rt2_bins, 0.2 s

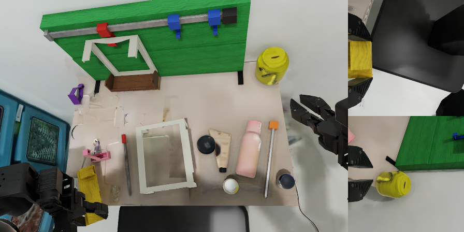R 405 -405 159, 74 34 -58, 42 -91 0, 22. L 74 217 56, -27 -4 -96, -34 94 6, 66. Camera 150 -205 829, 32 21 -93, 3 -98 -21

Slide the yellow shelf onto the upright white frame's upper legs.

0 128 129 129 128 128 128 202 130 123 158 95 121 148 196
